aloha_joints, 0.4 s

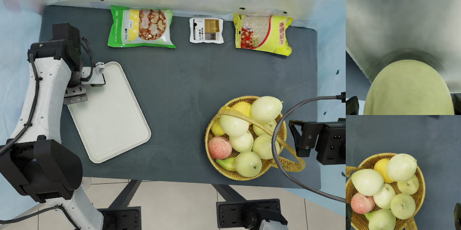R joints -13 77 97 -83 -6 -11, 276 -275 308, 46 0 -89, -1 -100 0, 98. L joints 4 135 112 -70 -26 78, 439 336 48, -7 44 -90, -96 -26 -5, 89. Camera 268 24 711, 10 -3 -99, -5 -100 2
[0.073, 2.357, 1.961, -1.220, -0.456, 1.355, 0.90, -0.226, 1.345, 1.700, -1.457, -0.102, -0.196, 1.00]

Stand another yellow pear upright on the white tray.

[0.051, 2.351, 2.058, -1.342, -0.443, 1.331, 0.92, -0.226, 1.345, 1.700, -1.457, -0.102, -0.196, 1.00]
